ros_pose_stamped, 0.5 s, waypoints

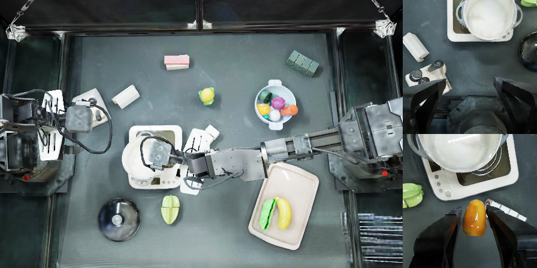R -21 45 124, 18 35 -92, 97 -20 11, 29. L 34 286 209, 2 -35 -94, -100 -1 -1, 61. Camera -155 -1 994, 23 0 -97, -1 -100 0
right_pose: {position: {x: -0.0207, y: 0.0447, z: 0.1238}, orientation: {x: -0.754, y: -0.625, z: -0.184, w: 0.080}}
right_gripper: {position: 0.0285}
left_pose: {position: {x: 0.0335, y: 0.2858, z: 0.2088}, orientation: {x: 0.700, y: -0.691, z: 0.131, w: 0.122}}
left_gripper: {position: 0.0610}

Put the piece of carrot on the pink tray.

right_pose: {position: {x: -0.0559, y: -0.1569, z: 0.0978}, orientation: {x: -0.534, y: -0.826, z: -0.147, w: 0.102}}
right_gripper: {position: 0.0000}
left_pose: {position: {x: 0.0335, y: 0.2858, z: 0.2087}, orientation: {x: 0.699, y: -0.692, z: 0.131, w: 0.121}}
